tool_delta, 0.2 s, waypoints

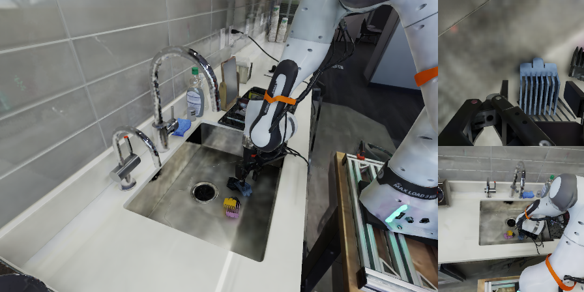R 154 631 604, 1 99 -16, -81 -9 -57, 66. Camera 688, 3 60 80, 100 -5 0

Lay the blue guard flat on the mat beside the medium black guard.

R493508518496501499499
